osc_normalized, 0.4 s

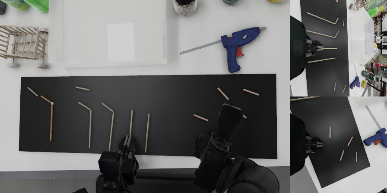R 368 -262 21, 20 -8 -98, -38 -93 0, 3. L 359 -24 22, 71 -7 -70, -10 -100 0, 3. Camera 444 -207 862, 5 16 -99, -1 -99 -16

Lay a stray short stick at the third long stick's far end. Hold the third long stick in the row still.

[0.061, 0.148, 0.122, 0.003, 0.001, 0.216, 0.99, -0.003, 0.003, 0.000, -0.002, 0.003, -0.007, 1.00]
